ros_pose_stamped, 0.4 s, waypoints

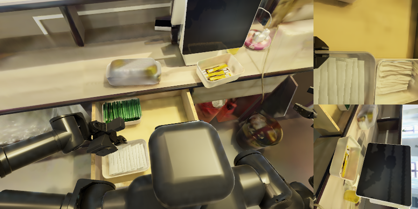R 260 -529 201, 83 48 -29, 50 -86 2, 105. L 284 188 -72, -5 -52 -85, -100 -1 7, 4. Camera 5 69 745, 49 -9 -87, -17 -98 0
right_pose: {position: {x: 0.2604, y: -0.5289, z: 0.2008}, orientation: {x: -0.775, y: -0.215, z: -0.575, w: 0.149}}
right_gripper: {position: 0.1046}
left_pose: {position: {x: 0.2839, y: 0.1877, z: -0.0718}, orientation: {x: 0.692, y: -0.669, z: 0.169, w: 0.214}}
left_gripper: {position: 0.0043}

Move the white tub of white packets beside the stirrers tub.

left_pose: {position: {x: 0.2734, y: 0.1913, z: -0.0919}, orientation: {x: 0.687, y: -0.673, z: 0.166, w: 0.217}}
left_gripper: {position: 0.0000}
